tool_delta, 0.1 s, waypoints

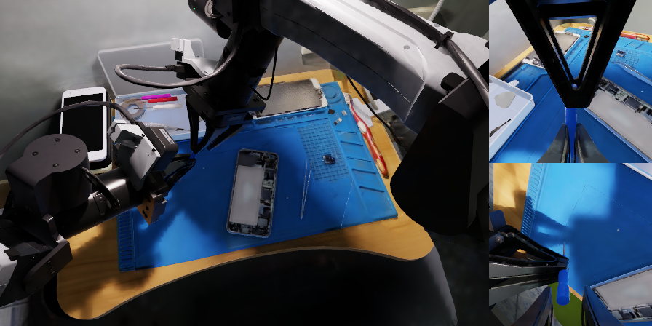R -48 433 246, -42 83 -38, 67 56 49, 24. L -75 460 226, 73 36 58, 63 0 -78, 7. Camera 548, 2 90 44, 100 -3 0

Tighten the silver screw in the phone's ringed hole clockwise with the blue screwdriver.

R503496505500502499501 L500500500499500501495
